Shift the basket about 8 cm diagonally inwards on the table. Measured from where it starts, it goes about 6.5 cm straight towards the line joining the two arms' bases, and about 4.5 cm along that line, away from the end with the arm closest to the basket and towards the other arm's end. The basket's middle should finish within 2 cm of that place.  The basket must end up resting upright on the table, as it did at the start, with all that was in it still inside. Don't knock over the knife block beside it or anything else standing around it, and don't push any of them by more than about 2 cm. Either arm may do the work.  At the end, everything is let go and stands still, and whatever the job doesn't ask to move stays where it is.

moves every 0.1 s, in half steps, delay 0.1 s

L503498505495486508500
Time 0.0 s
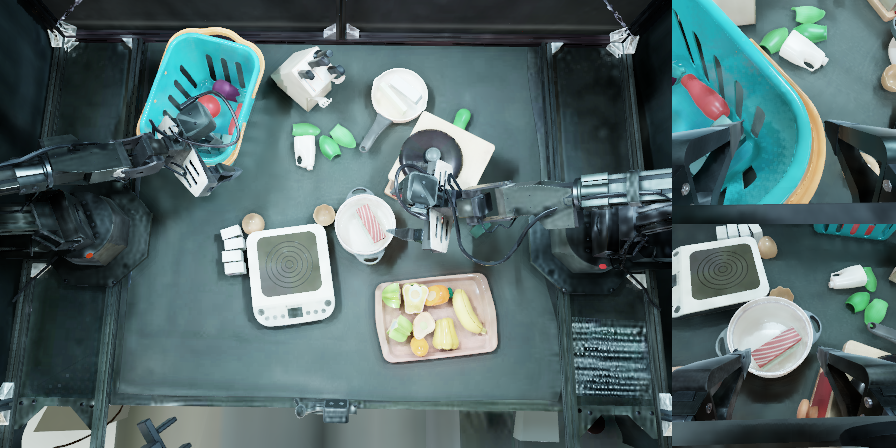C578 R516736306428568511488503401063 L445738334562572530446513583063

L505496509489474513500
L511490514492470517500
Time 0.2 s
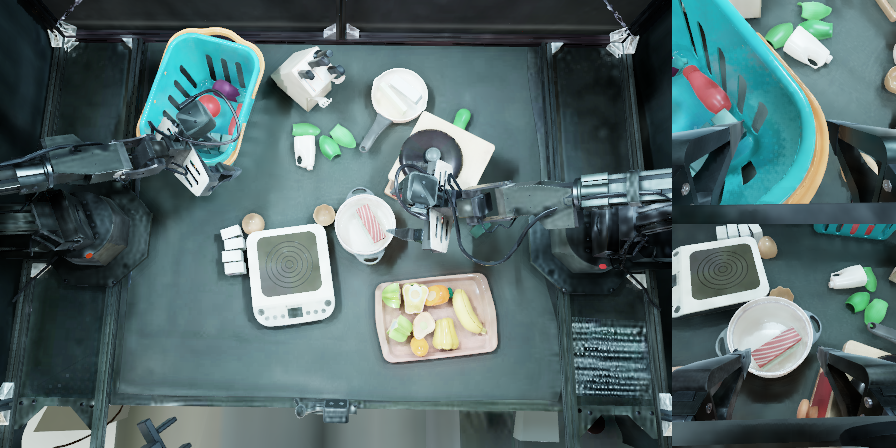C578 R516736306428568511488503401063 L444739334558575531440515578063

L516486518493470519500
L516484518493468519500
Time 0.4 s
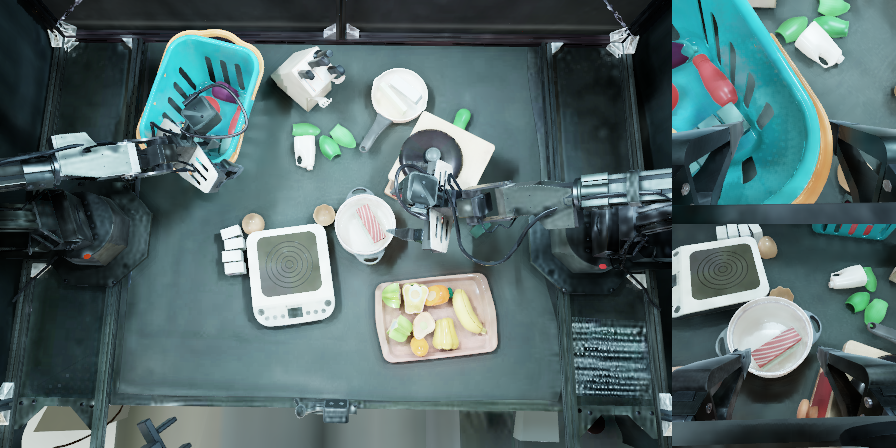C578 R516736306428568511488503401063 L444739335551580533431514571063

L514484519491466520500
L516484518491466520500
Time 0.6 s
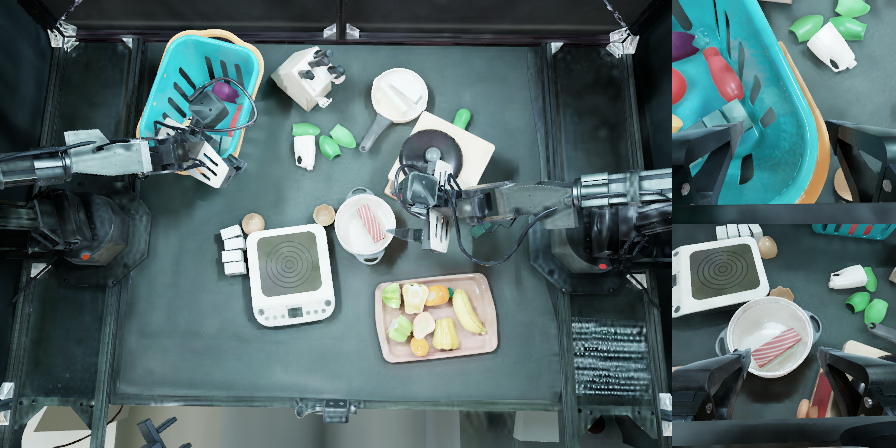C578 R516736306428568511488503401063 L445738336542584535423512563063

L516484518490466518500
L516482518489466516500
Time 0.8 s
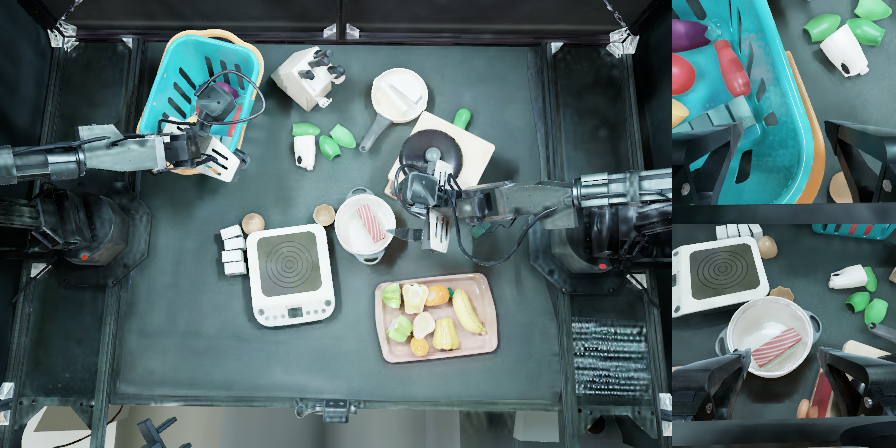C578 R516736306428568511488503401063 L446738337532588536416508553063

L515482517489464516500
L515482517489464516500
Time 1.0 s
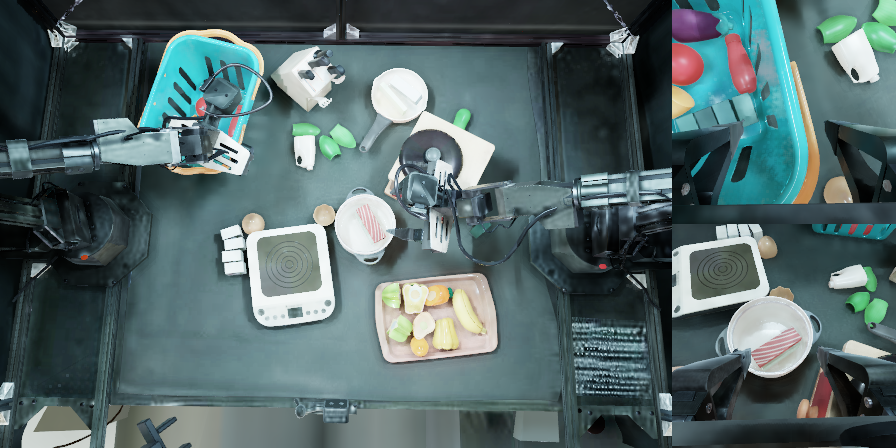C578 R516736306428568511488503401063 L446738338525590535412506546063

L515482517489464516500
L512484512494476509500
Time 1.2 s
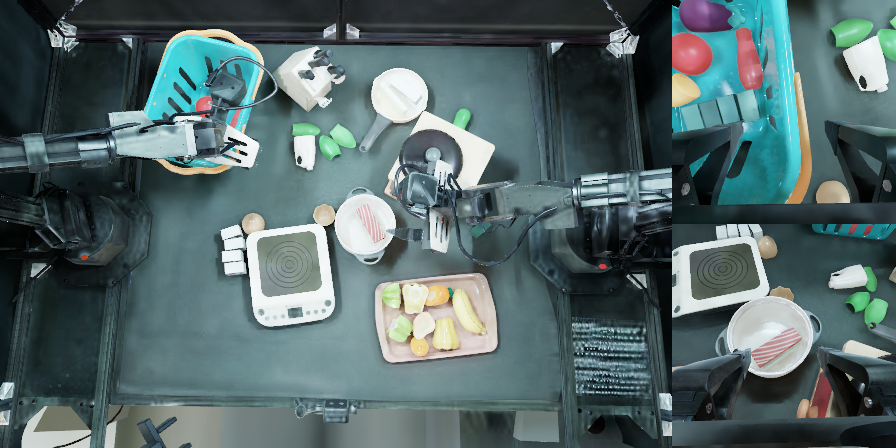C578 R516736306428568511488503401063 L447737339515593534407502536063

L508486509499488503500
L508486509
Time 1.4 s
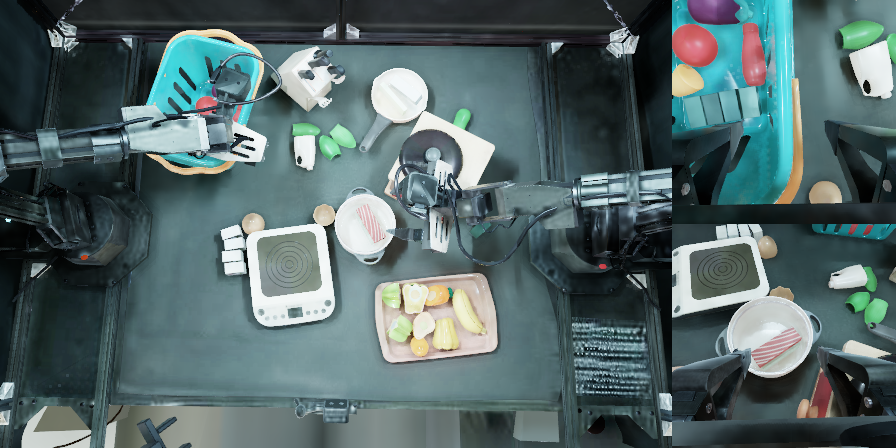C578 R516736306428568511488503401063 L447737339508594532404499528063

L508488509
L507488507
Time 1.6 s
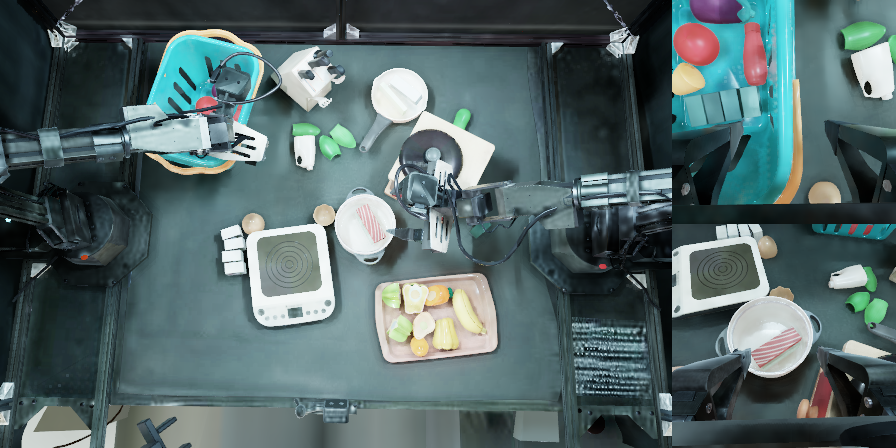C578 R516736306428568511488503401063 L447737339507595532404498527063

L507488507
L507488507
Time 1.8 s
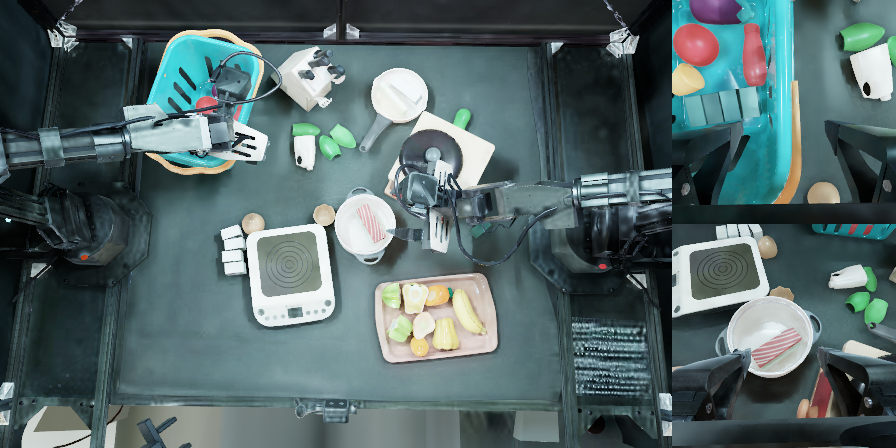C578 R516736306428568511488503401063 L448736339507594532404498527063

L503492505
L502496503
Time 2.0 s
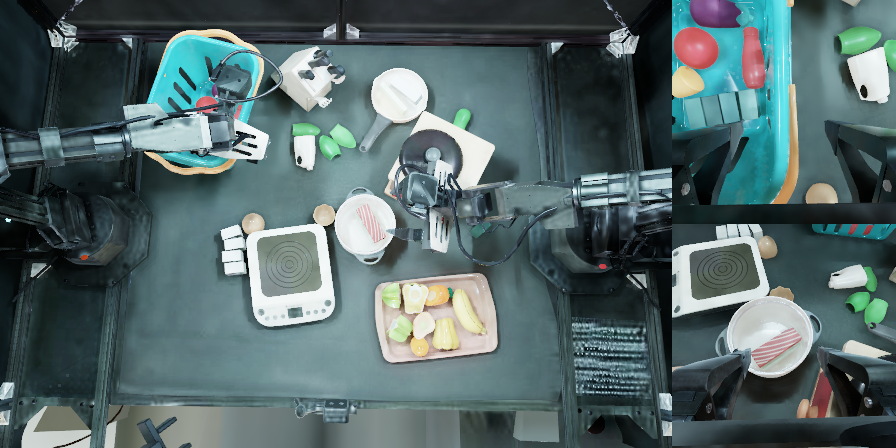C578 R516736306428568511488503401063 L448736340508594533404499527063

hold
hold
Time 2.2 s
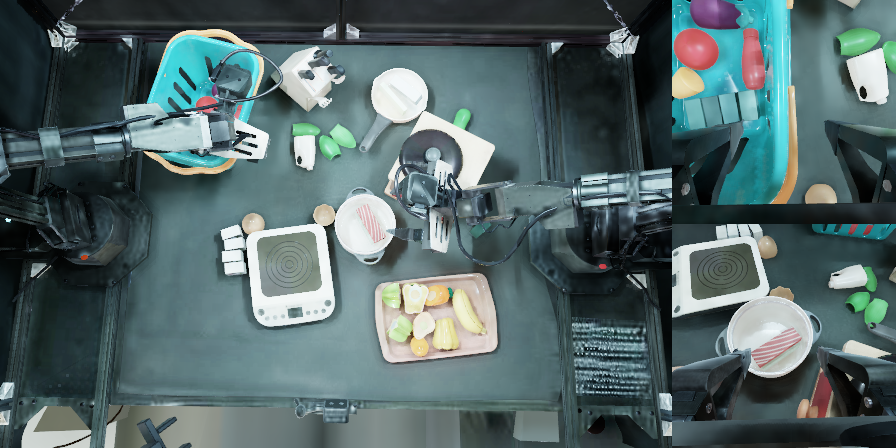C578 R516736306428568511488503401063 L448736340508594533404499526063

L500498500499500498460
L500498500499500498460
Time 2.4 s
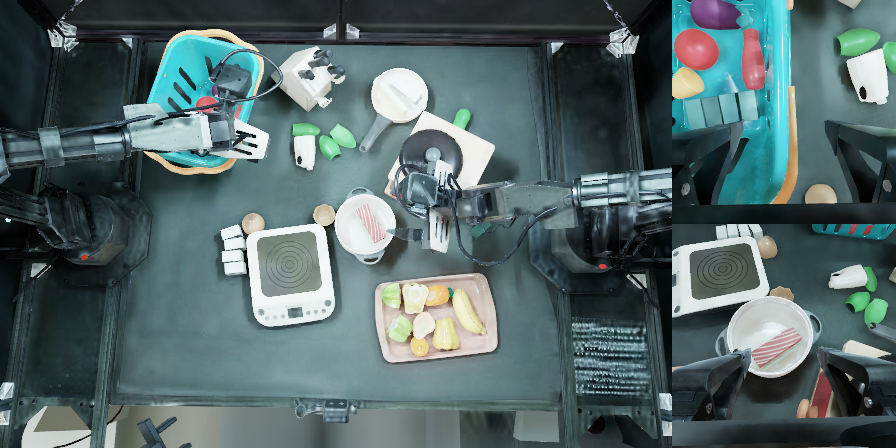C578 R516736306428568511488503401063 L448736340508594533404499526057

L500498500499500498460
L498500501500500500470
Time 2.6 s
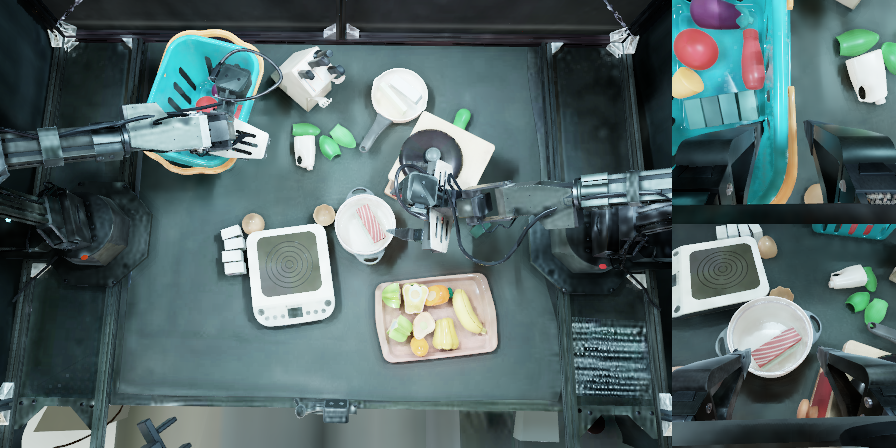C578 R516736306428568511488503401063 L448735340508594533403499526024

L500500500500500500483
L500502500500500500484
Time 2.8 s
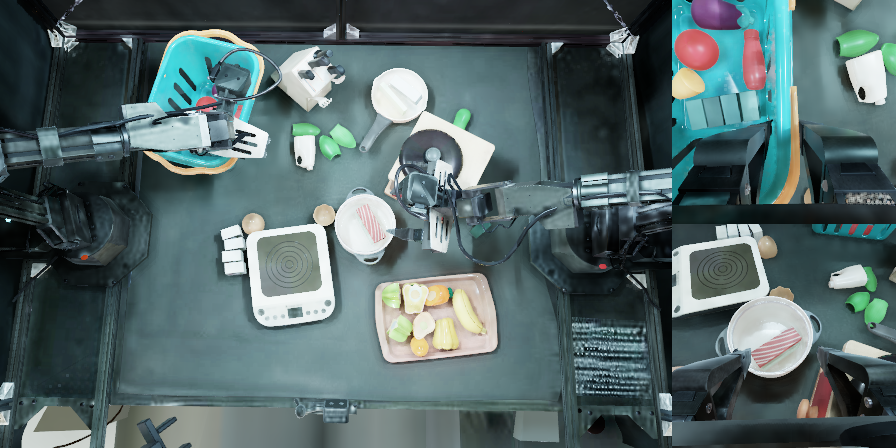C578 R516736306428568511488503401063 L448735340508594533403499526017

L500500500500500500484
L500502500500500500484
L506500491
L513500483
L528500462500498500490
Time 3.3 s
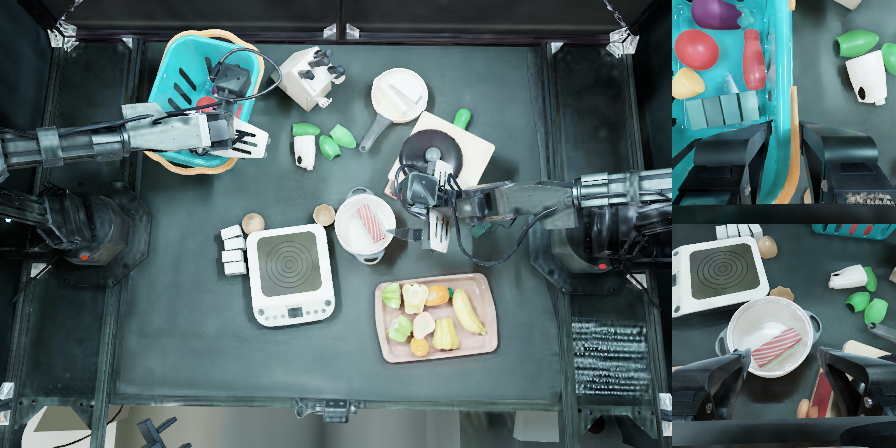C578 R516736306428568511488503401063 L448735340508594533403499526017

L539500448
L534502451
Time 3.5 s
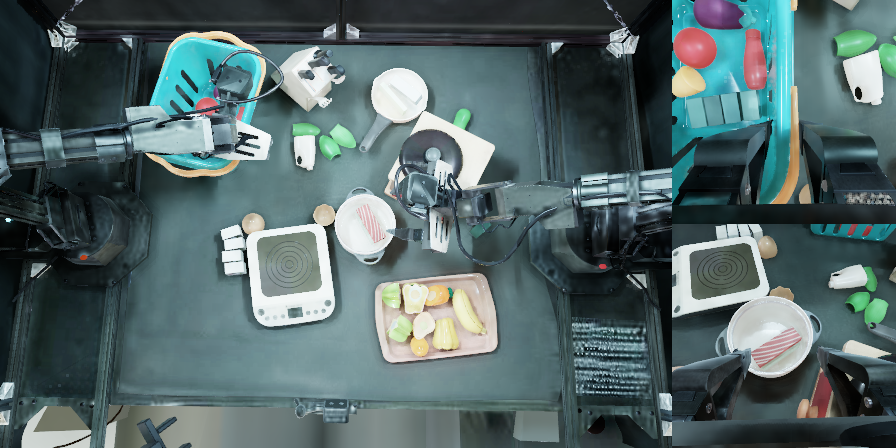C578 R516736306428568511488503401063 L449735339507594534403499524017

L530502456
L525502464498498501490
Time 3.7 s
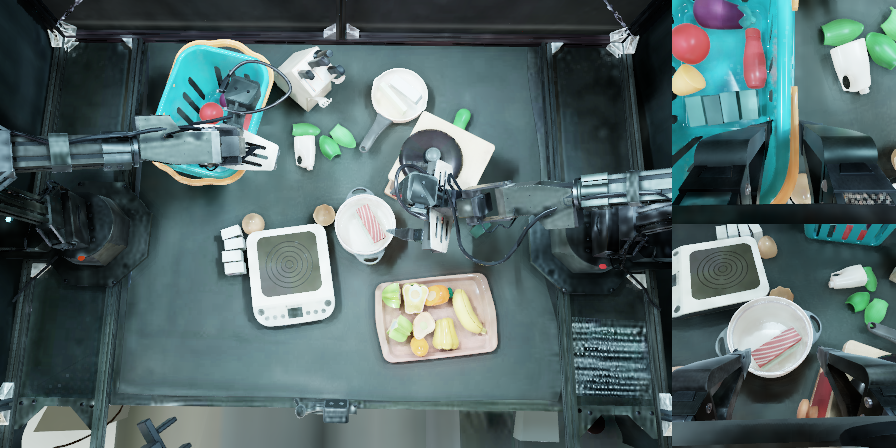C578 R516736306428568511488503401063 L453735334508594534403499525017

L525502464
L521502466
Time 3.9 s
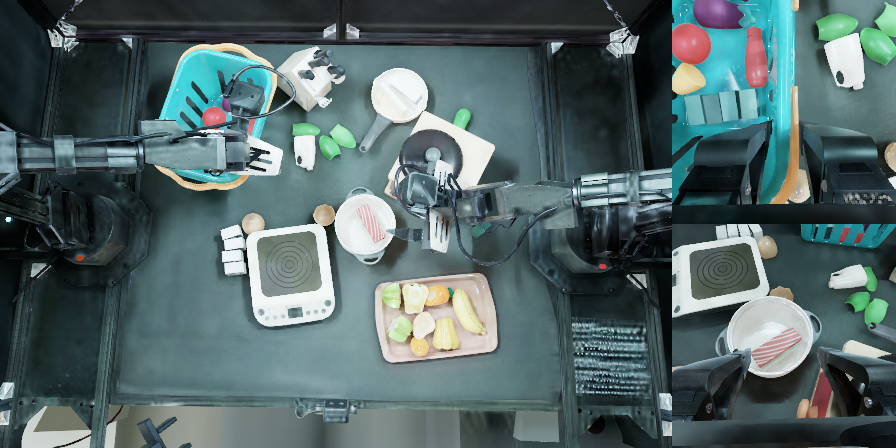C578 R516736306428568511488503401063 L455735332507594534403499524017

L517502471
L514502477
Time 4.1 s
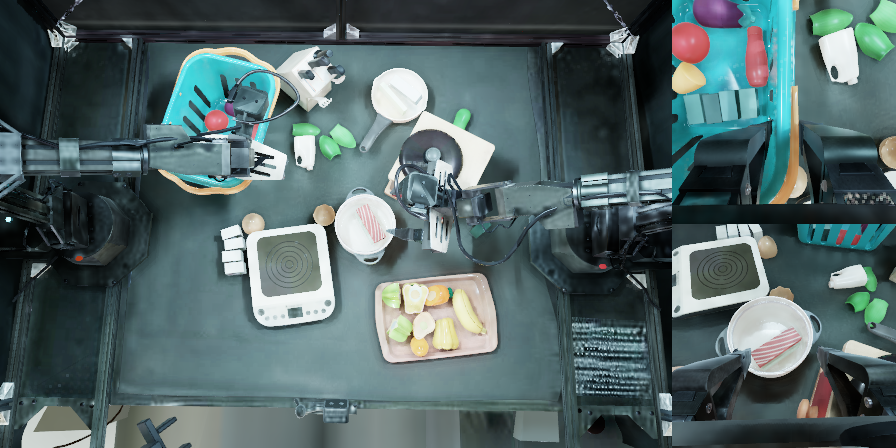C578 R516736306428568511488503401063 L456735330507594534403498524017

L514502477
L513502476499498498490
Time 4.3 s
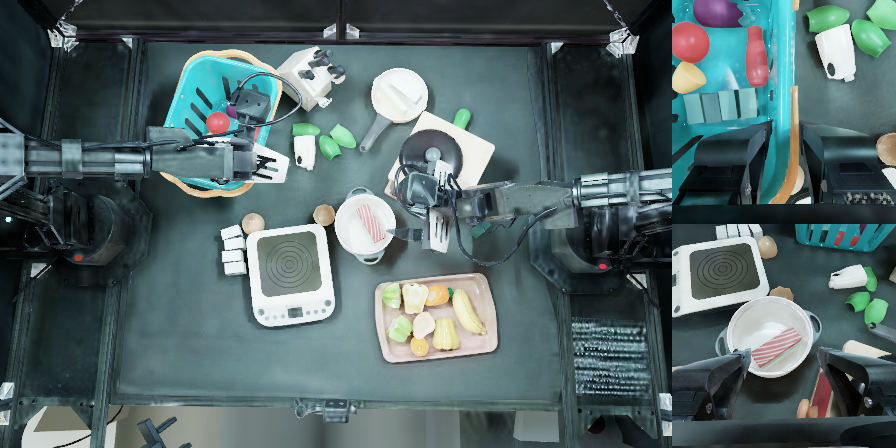C578 R516736306428568511488503401063 L457735329507594534403498524017

L517502473
L513504476
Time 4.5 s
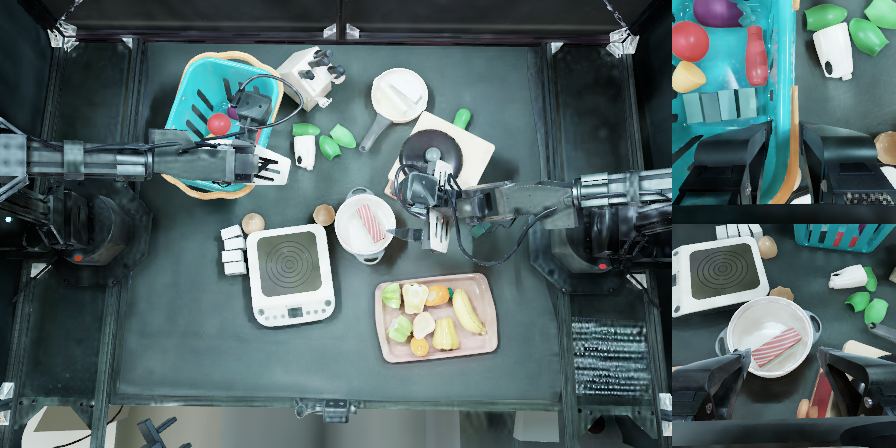C578 R516736306428568511488503401063 L458735328507594534403499523017

L511502479
L509502485
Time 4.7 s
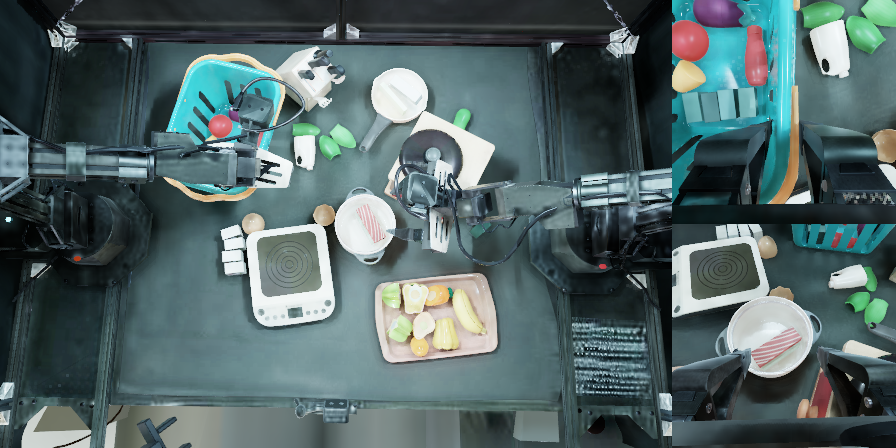C578 R516736306428568511488503401063 L458735327507594534403499523017

L508502486
L506502487
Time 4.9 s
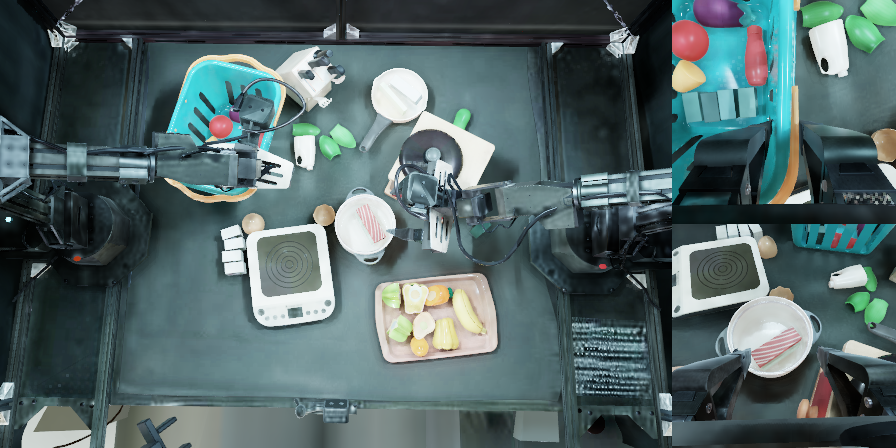C578 R516736306428568511488503401063 L458735327507594534403499523017

L506502487
L506500487
L504502488
L503502493
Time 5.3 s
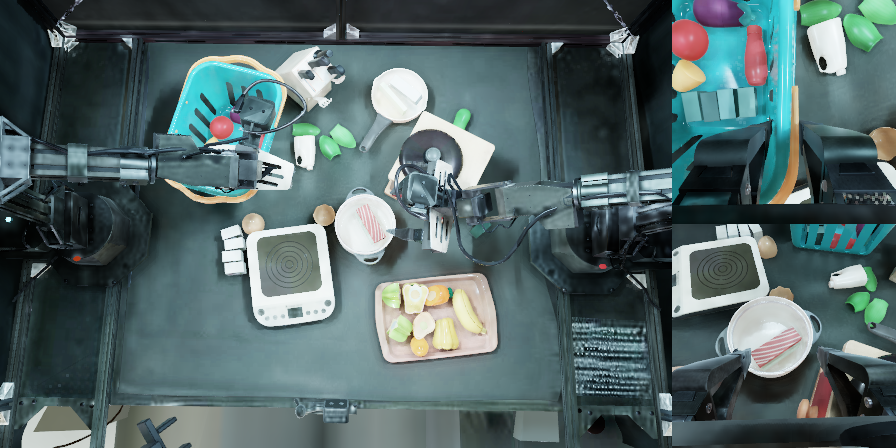C578 R516736306428568511488503401063 L459735326507594534403499523017

L502502496
hold
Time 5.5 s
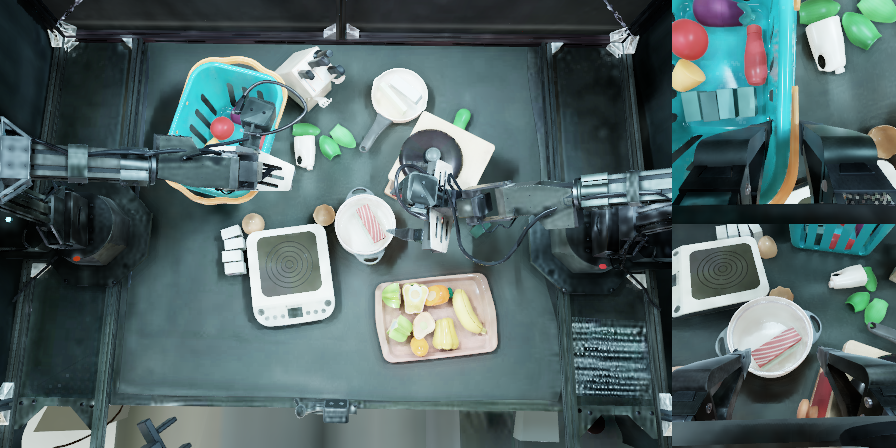C578 R516736306428568511488503401063 L459735326507594534403499523017

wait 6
L499500498500500500515
L499500498500500500515
L497500502501502502512
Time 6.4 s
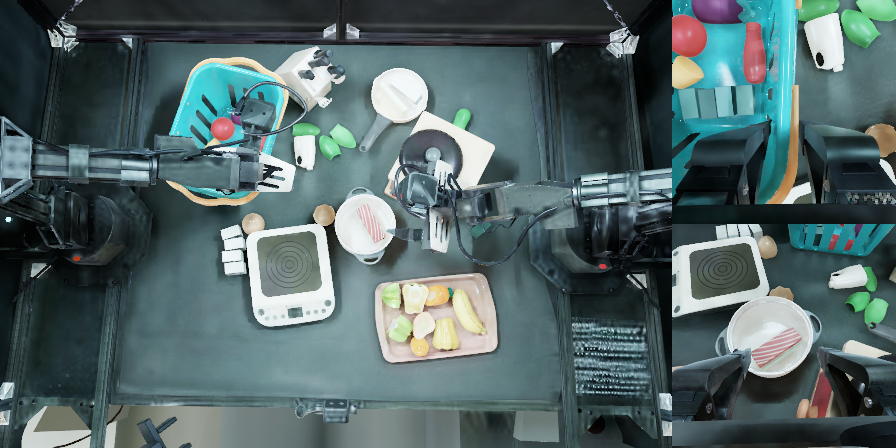C578 R516736306428568511488503401063 L460735324508594533402500522024

L495500510
L495500510
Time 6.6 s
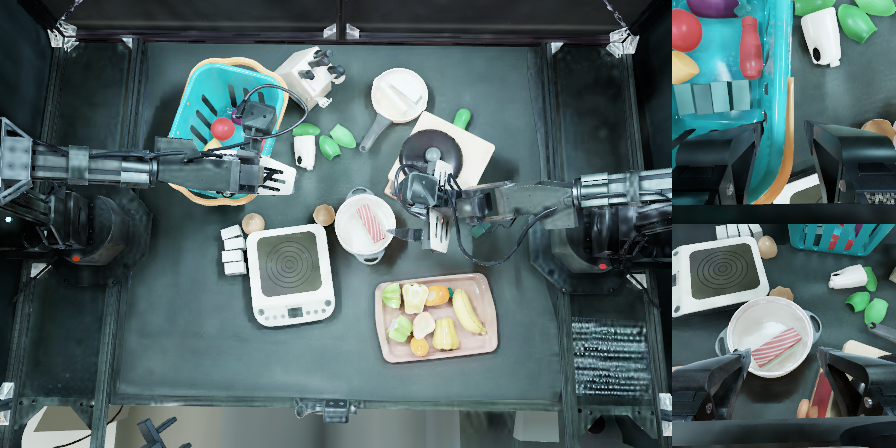C578 R516736306428568511488503401063 L460735324508594532403501522030

L495500510
L495500508
